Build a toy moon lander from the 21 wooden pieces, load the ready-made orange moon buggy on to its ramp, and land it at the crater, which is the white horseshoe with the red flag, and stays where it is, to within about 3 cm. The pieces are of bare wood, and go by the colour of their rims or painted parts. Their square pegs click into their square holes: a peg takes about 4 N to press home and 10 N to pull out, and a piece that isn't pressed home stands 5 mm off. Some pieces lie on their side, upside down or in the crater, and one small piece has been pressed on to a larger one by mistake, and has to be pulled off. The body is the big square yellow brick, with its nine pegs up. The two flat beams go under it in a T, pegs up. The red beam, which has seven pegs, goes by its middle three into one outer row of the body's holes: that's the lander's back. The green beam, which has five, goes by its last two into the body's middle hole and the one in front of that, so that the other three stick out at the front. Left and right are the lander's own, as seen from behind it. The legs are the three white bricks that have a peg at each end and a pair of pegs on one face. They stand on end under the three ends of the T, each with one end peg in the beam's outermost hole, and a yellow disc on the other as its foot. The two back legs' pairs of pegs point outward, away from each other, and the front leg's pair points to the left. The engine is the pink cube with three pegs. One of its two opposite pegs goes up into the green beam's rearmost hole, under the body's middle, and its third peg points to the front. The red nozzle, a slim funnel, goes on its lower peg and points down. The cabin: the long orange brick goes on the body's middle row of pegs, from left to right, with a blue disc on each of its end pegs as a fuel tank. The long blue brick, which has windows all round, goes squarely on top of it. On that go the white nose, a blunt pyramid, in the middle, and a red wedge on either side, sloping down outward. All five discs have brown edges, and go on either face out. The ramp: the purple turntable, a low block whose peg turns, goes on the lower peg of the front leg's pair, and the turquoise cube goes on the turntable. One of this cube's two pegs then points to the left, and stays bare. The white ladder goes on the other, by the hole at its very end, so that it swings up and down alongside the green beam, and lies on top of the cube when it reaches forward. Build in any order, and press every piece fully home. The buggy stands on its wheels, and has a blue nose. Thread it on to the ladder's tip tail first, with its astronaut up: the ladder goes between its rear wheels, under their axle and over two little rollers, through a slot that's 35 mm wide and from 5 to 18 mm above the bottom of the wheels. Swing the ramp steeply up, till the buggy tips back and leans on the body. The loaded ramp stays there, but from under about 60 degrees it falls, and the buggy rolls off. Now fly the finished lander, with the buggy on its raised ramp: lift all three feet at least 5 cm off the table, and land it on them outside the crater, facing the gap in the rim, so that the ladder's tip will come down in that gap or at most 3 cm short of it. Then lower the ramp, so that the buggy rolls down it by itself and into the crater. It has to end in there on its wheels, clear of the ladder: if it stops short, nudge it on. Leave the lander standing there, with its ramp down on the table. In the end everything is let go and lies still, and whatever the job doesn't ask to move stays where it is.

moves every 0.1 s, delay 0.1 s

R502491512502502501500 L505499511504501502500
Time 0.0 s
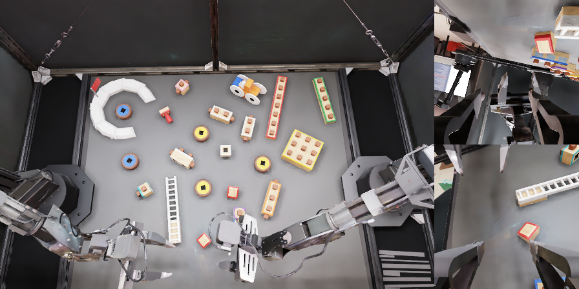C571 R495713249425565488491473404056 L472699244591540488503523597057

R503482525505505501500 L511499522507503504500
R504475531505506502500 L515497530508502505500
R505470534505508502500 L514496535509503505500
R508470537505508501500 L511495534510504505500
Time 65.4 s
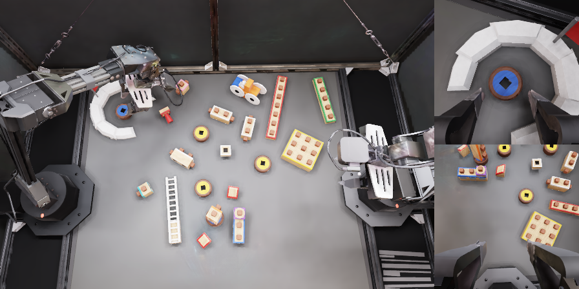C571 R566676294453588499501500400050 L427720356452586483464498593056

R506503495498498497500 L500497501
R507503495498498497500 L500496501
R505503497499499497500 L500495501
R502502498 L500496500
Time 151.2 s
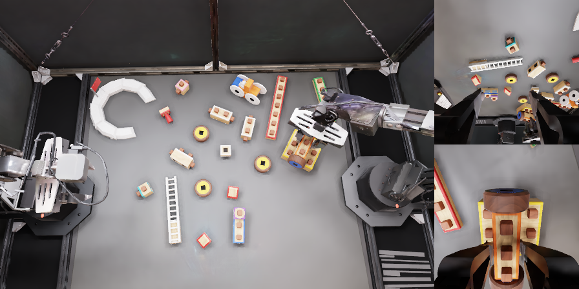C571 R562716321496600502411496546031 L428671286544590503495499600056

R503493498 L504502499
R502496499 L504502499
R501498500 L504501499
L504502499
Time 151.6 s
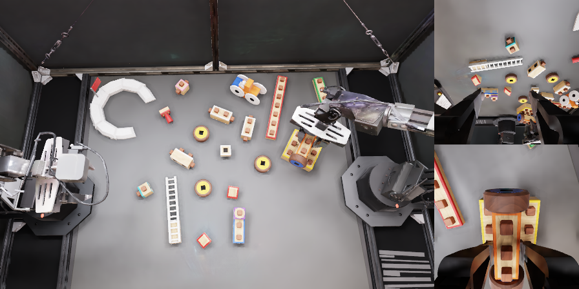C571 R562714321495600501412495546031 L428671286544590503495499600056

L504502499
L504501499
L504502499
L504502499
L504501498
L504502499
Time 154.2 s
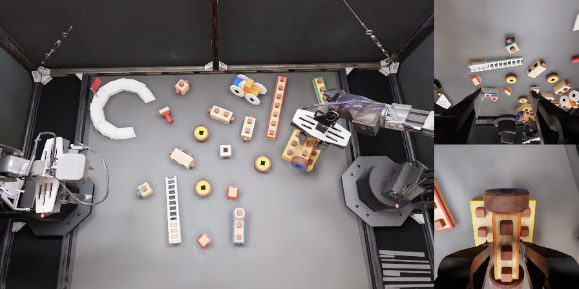C571 R564717320498600499412499547031 L428671286544590503495499600056

R500504500 L503502499
R501502500 L503502499
R501502500 L504501499
L504501499
R501502500 L503502499
R500502500 L504501499
L504501499
L504501499
L504501499
R501502499 L504502499
R500502499 L504502499
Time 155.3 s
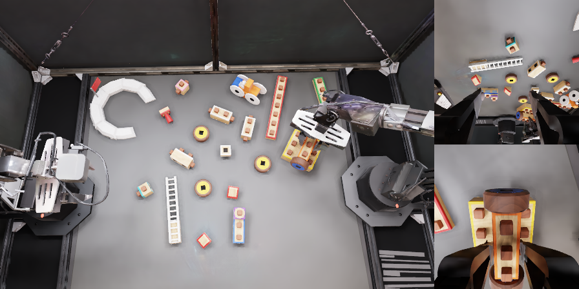C571 R564718319498600498412499547031 L428671286543590503495499600056

L503501499
L502500499
L503500498
L503499499
R498500501 L503500499
R496499502501499500490 L503501499
R495497503502499501490 L503500499
R495496503 L502500499
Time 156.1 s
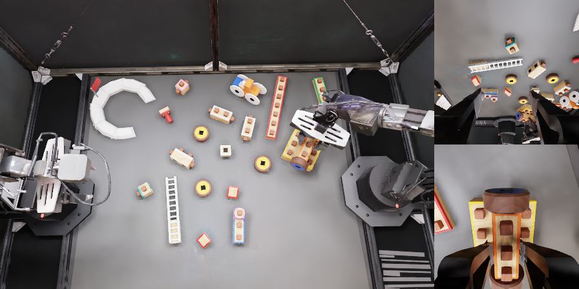C571 R564718320498600498412499547031 L429672286543590503495499600056

R496496503 L503499499
R495496504503499502490 L502500499
R496496503 L503500499
R497497502 L503500498
R497496501 L502500498
R497496501 L502500499
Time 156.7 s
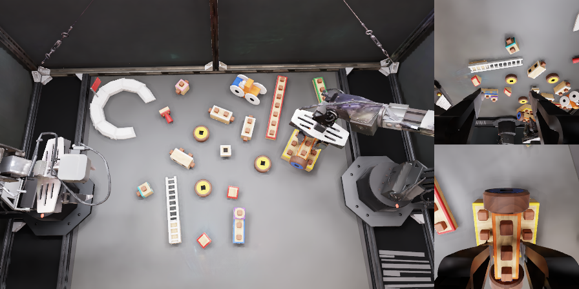C571 R564718321498600500412498547031 L429672286543590503495499600056

R497497500 L502500499
R497497500 L502500499
R497496501 L502500499
R497497500 L502500499
R498497500 L502500499
R497496501 L502499499
R498496501
R498497501
R498497500 L502499499
R498496500 L502499499
R498497500
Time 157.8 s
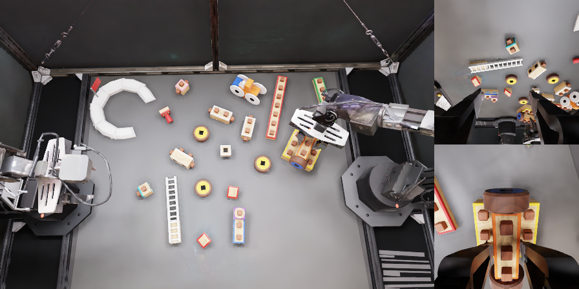C571 R564718321498600500412498547031 L429672286543590503495499600056

R498497500 L501498500
R498497500
R497497500
R499499499500500500490
R500501498499501499490
R502503498 L501498500
R502503497
R501503499 L501498500
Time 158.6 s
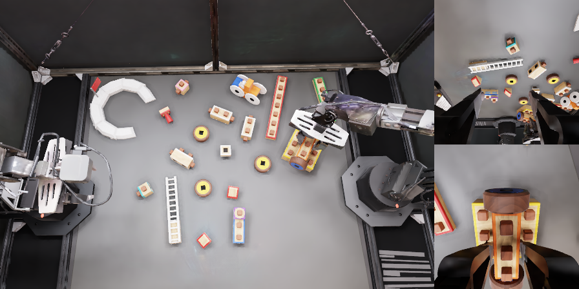C571 R564719320498600499412499547031 L429672286542590503495499600056

R500502499
R500502499
hold
hold
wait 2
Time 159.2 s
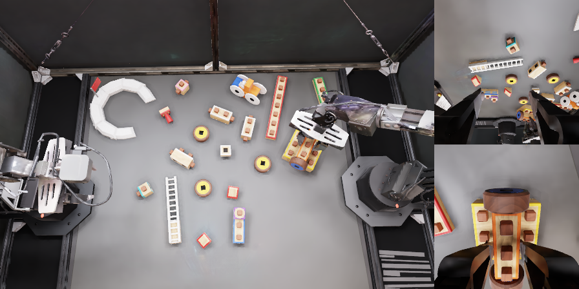C571 R564720320498600499412499547031 L429672286543590503495499600056

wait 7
R501503499499500500490
R502504498
R502506497
R502506497
R507509498500500497490
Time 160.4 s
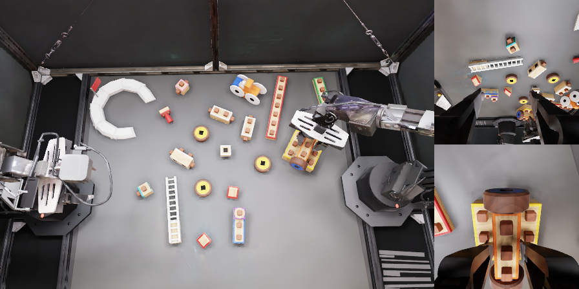C571 R564720320498600499412498547031 L429672286543590503495499600056

R510510499500499495490
R512511497501498494490
R513511496502497492490
R514512497499498494490
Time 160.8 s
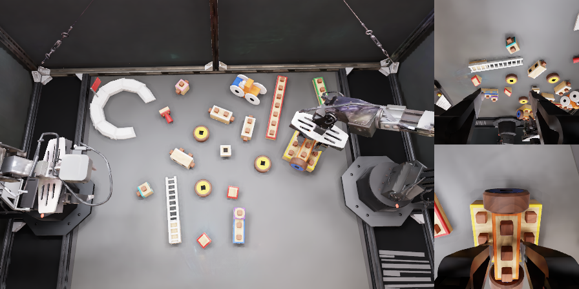C571 R564721320499600500412499547031 L429672286543590503495499600056

R515512496495498495490
R514510496498498497490
R512508497501498498490
R511508498500498495490
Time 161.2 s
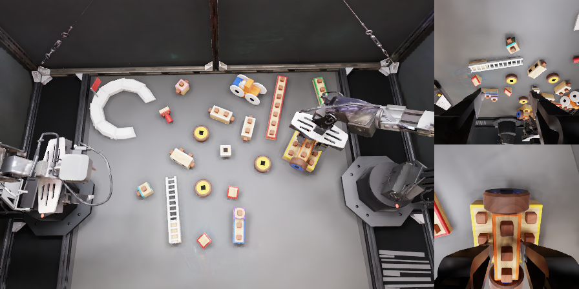C571 R564721320498600500411498547031 L429672286543590503495499600056

R510508500498498491490
R511508498498498492490
R512508496500498495490
R507504497500498498490
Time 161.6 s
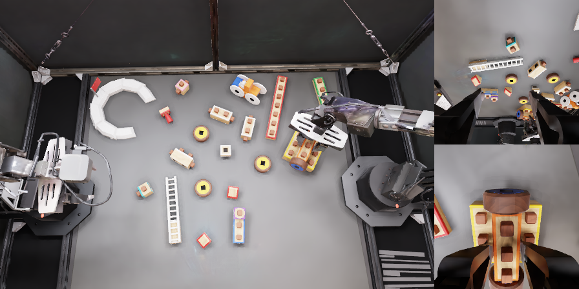C571 R565721320499600500411500547031 L429672286543590503495499600056

R502500499500499500490
R501500499
R500499499500499500490
hold
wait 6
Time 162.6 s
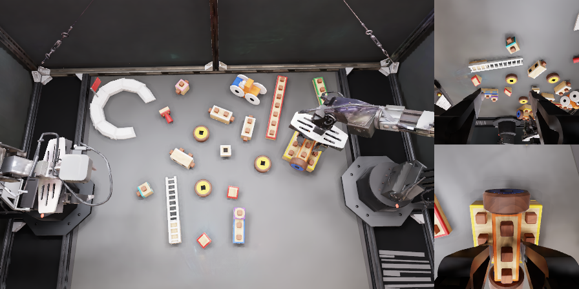C571 R565721320499600500411499546031 L429672286543590503495499600056

hold
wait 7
L512494506503498496500
L525488513507496492500
L527485513507496492500
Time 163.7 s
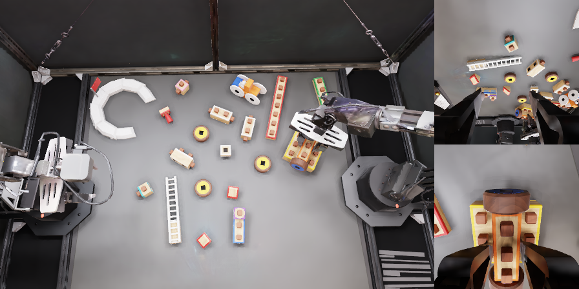C571 R565721320499600500411499546031 L431671287544589506494497600056

R500500499500500500514 L529481515507496490500
R499499500500500501509 L532478516508496488500
R499499500500501501507 L532478517508495488500
L532476516508496488500
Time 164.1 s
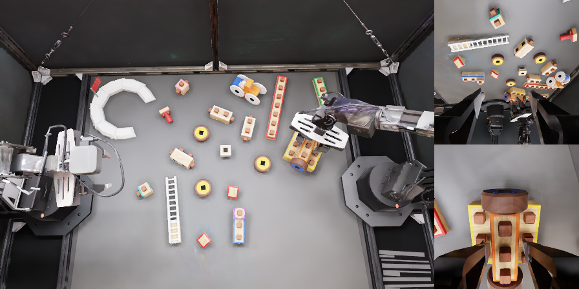C571 R565722320500600499411500546040 L441665292553583516487489599056

R497498502 L533475515509497487500
R498499501 L532474513508497487500
R498492502 L531473513508498487500
R497486503 L532471512509498487500
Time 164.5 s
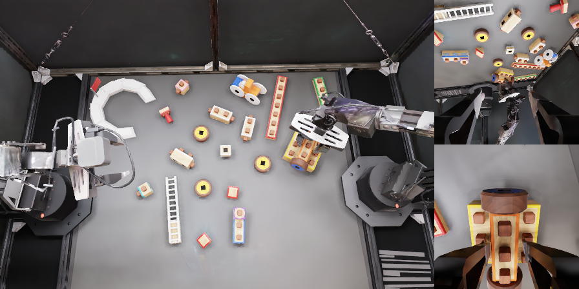C571 R565721319500600499411500546039 L451658297563573526481482596056

R496482504502500501500 L531470512509498487500
R491471504502500502508 L536464509510500484500
R490464501501499502508 L542458508511501482500
R484467499500498503505 L541458504510502482500
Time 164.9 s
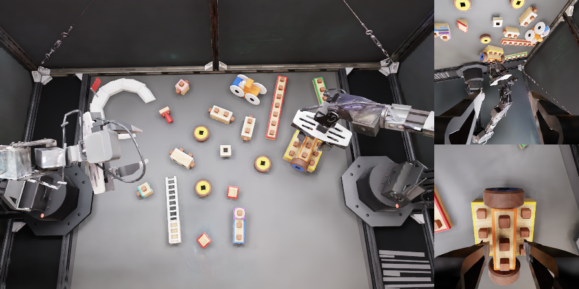C571 R565715319500600499411501545044 L463649301572560535476474594056

R479474496499497503500 L537461501510503484500
R477480496498497502500 L531464500508503486500
R472485493498496502500 L530464497508505486500
R468488491498495503500 L529464495508505486500
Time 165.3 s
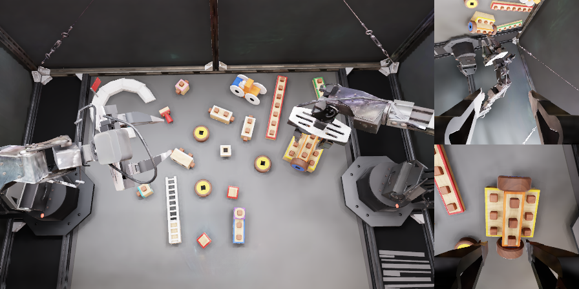C571 R560707317499600497409501541046 L476638302582543538474468591056

R467491490498495504500 L527465494508505486500
R464494487497494504500 L526464491508506486500
R461496484497494504500 L527464487509507487500
R462497483497494504500 L524465487508507487500
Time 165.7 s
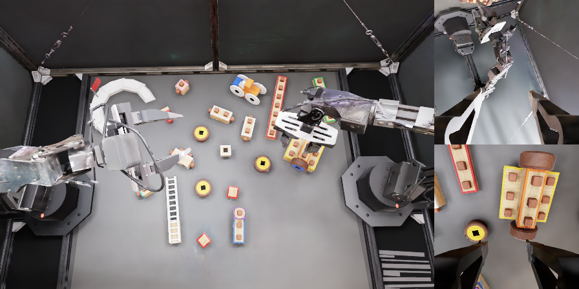C571 R550705313498600493406500534046 L486629300589528536475464590056

R461499481497494504500 L524467483507508488500
R461500478497494504500 L523467481507509488500
R462500477497494504500 L521469481507509489500
R463501475497494504500 L521471478508510489500
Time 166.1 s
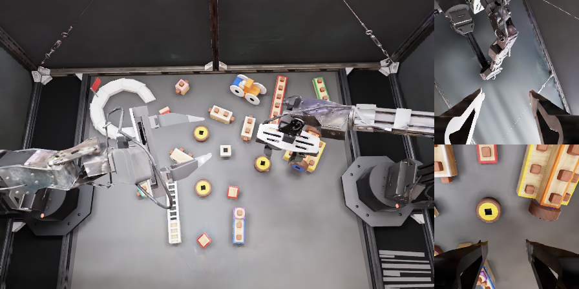C571 R539706305497599489403500526046 L495621295594515530479458588056

R463500475497494504500 L520471475508511490500
R465501474497495504500 L518472475507510490500
R467501472497495504500 L517475473506511491500
R467502469496494504500 L517477471508512492500
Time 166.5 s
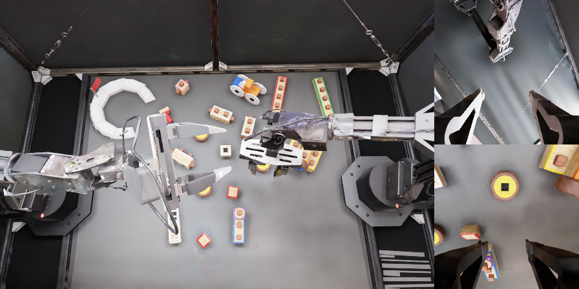C571 R530708295497599485402499518047 L504615287598504519485452587056

R469502470496494504500 L515477472507512492500
R470503468496494504500 L513481471506512493500
R471503466497494504500 L512483469507512494500
R472502466497494504500 L511484469507512494500
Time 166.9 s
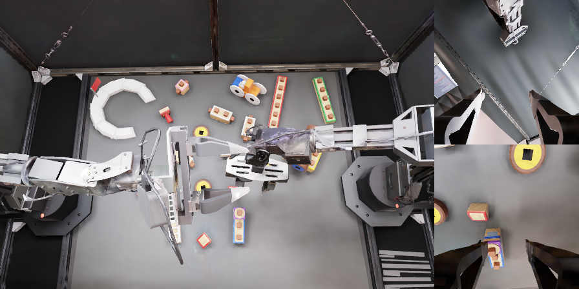C571 R522711284497598480401499510047 L511613277600497504495446584056

R476507469497495504500 L511486467507513495500
R480514473497497503500 L511489464508514496500
R484512480498498503500 L507491470506512497500
R488504489499499504500 L506494469506512498500
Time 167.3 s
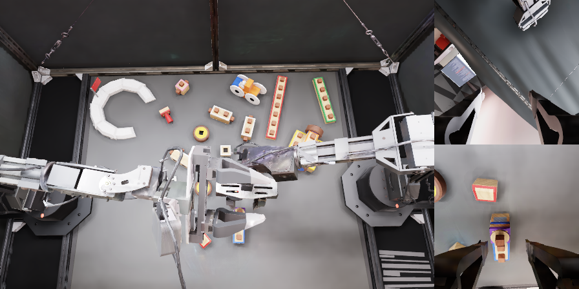C571 R517716274498597476400499505047 L517613266599496488507438578056

R490497495500500504500 L506495466507514498500
R492494498500500503500 L505496472507511498500
R494494498 L503498472507511499500
R494494498 L503502469507512501500
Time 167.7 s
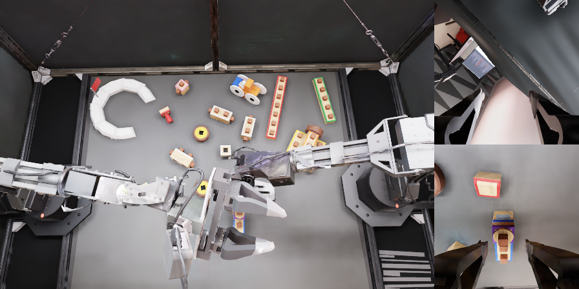C571 R516718272498597476400498504047 L522617255596499473519432571056

R493494499500500503500 L501501474506511501500
R494493497499500503500 L500503474507511501500
R494494498 L501508472508512502500
R494494499 L499503478506509501500
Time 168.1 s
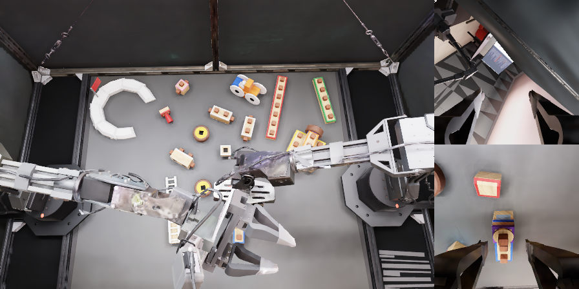C571 R516718272498597476400499504047 L525623246592507460532427561056

R494494499500500503500 L498508479507509503500
R494494499500500503500 L498510478508510503500
R494494498 L498507481506509503500
R494493499 L497510483507508504500
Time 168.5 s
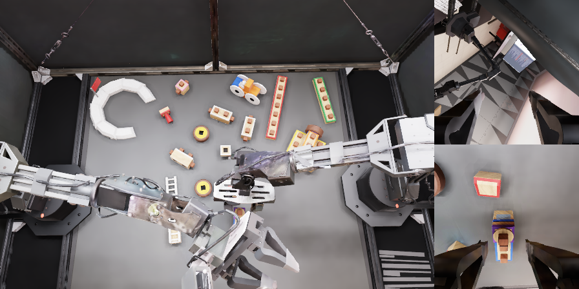C571 R516718272498597476400499504047 L526633238585518450545425548056

R493494499 L497513484508508505500
R494493498500500503500 L496507486506507503500
R493493499500500503500 L496512487507507504500
R495494500 L496514489508507505500
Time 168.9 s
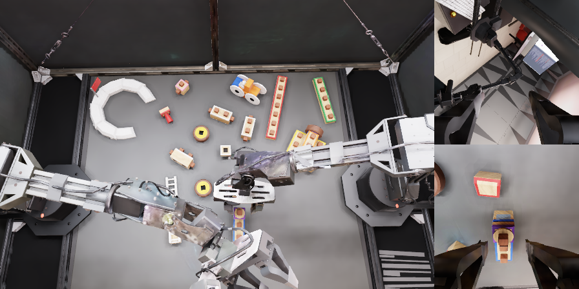C571 R516718272498597476400499504047 L527643232577531445556425536056

R494494499 L496510491507506504500
R494495499 L495511492507506505500
R494494498 L495515493509506506500
R493493499500500503500 L496511495507504505500
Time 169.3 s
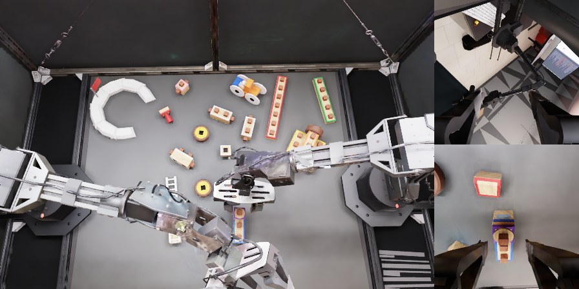C571 R516718272498597476400499504047 L527652229570543443565428525056

R494494499 L495512497508503505500
R494494498500500503500 L494517498509504507500
R494495499 L495510500508503505500
R494494499 L495511501508503505500
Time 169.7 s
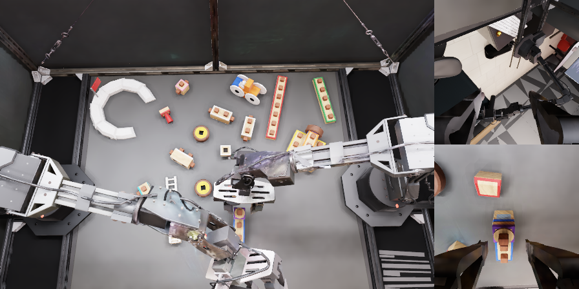C571 R516718272498597476400498504047 L525666228559560445576436511056

R495494499 L496515504510502506500
R494494498 L496507503508501504500
R494494498 L495508505509501505500
R494494499500500503500 L495513508511501506500
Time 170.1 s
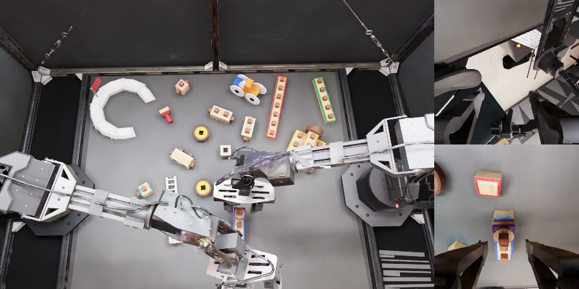C571 R516718272498597476400498504047 L524676230551571451582443502056

R493494499500500503500 L496506507508500504500
R494494499 L496507509509500505500
R495495499 L496510512511499506500
R495495499 L497505509509500504500
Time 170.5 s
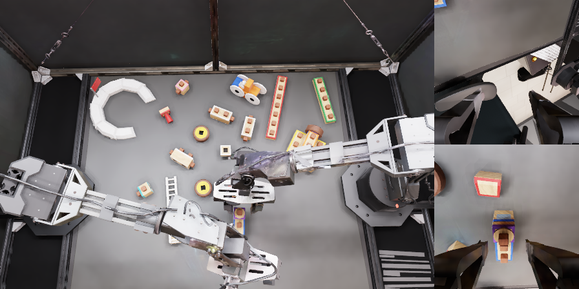C571 R516718272498597476400498504047 L522687233540583462589455494056

R494493499500500503500 L496506512510499504500
R494494499500500503500 L496507515512498505500
R494494499 L495512521515497507500
R494494499 L495511523516497507500
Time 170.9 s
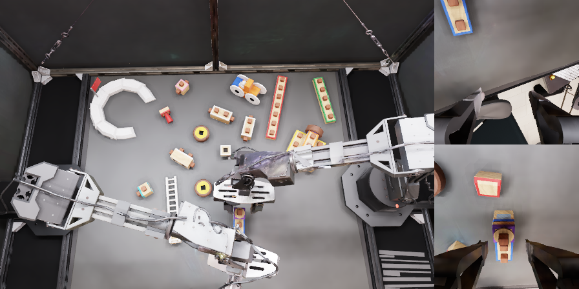C571 R516718272498597476400498504047 L520697239530592476594467489056

R495495499 L495509525516496506500
R494494499 L495506525516495506500
R494494498 L496503526517494505500
R494493499 L496501526517494504500
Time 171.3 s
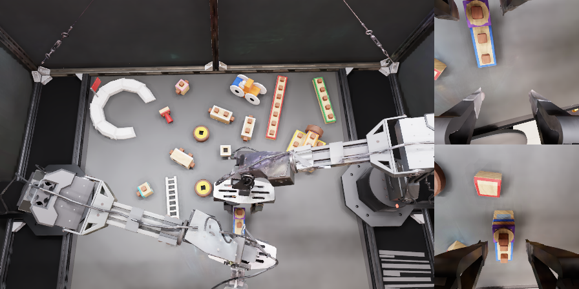C571 R516718272498597476400498504047 L518706247519598494597481489056

R494494498 L497498527517494503500
R494494499 L498494524515494502500
R494494499 L500491518511495500500
R494494499500500503500 L501492512507497499500
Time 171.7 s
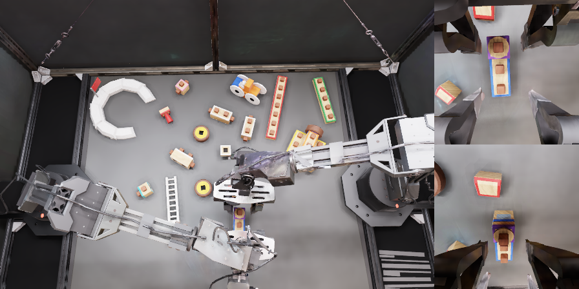C571 R516718272498597476400498504047 L515713258507598518600494494056

R494494499 L502492507504499498500
R494493498500500503500 L502491506502499497500
R494494499 L502491504501499497500
R494494498 L502491505501499497500
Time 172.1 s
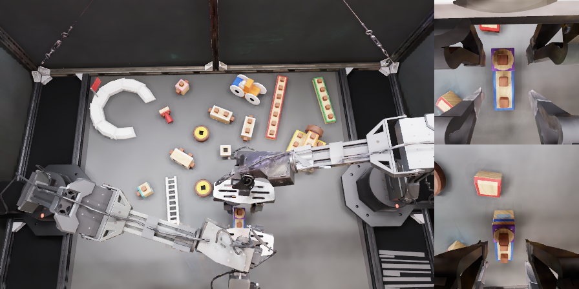C571 R516718272497597476400498504047 L514715261504597524600497495056

R494494500 L501493506501498497500
R495495500 L501493506501498497500
R495494500 L500493506501499498500
R495495500 L500492505
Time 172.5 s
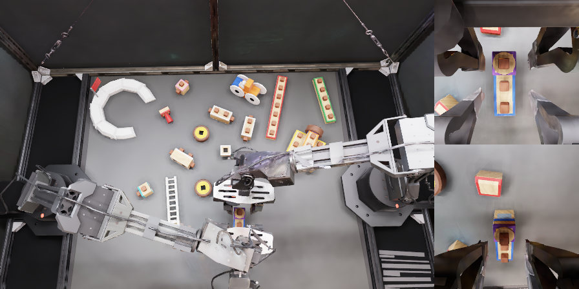C571 R516718272497597476400498504047 L514717262504596527600497496056

R495494499 L502489503
R496494499 L502487504
R495494499 L502486502500499497500
R495495499 L502487503500499497500
R495495500 L503487502500500497500
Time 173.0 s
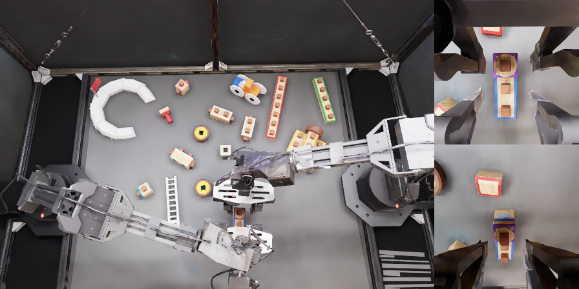C571 R516718272497597476400498504047 L514719262503596528600498497056

R495494499 L503485501499500497500
R495495499 L503486501499499497500
R495494499 L503484501499500496500
R495494499 L503485501499500496500
